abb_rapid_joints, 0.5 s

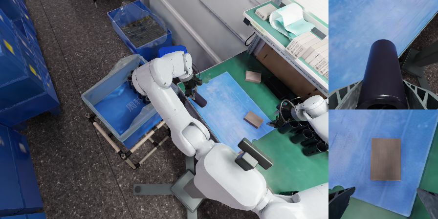R joints 25 -67 -39 -78 66 25 55, 470 -23 120, -2 34 -94, 100 5 0, 78. L joints 87 45 -50 -109 -71 -7 -54, 274 372 133, 15 -43 -89, -90 -44 6, 51. Camera -231 110 1055, 31 31 -90, 71 -71 0
T_ROB_R: MoveAbsJ [25.1,-67.2,-39.1,-77.8,66.0,25.2,54.6], vmax, fine, tool0;
T_ROB_R: g_MoveTo 77.6;
T_ROB_L: MoveAbsJ [86.7,44.7,-49.9,-109.1,-71.4,-6.7,-54.2], vmax, fine, tool0;
T_ROB_L: g_MoveTo 50.9;

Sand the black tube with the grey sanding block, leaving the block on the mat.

T_ROB_R: g_MoveTo 78.1;
T_ROB_L: MoveAbsJ [84.7,56.2,-37.6,-108.1,-68.1,-0.9,-54.0], vmax, fine, tool0;
T_ROB_L: g_MoveTo 10.9;
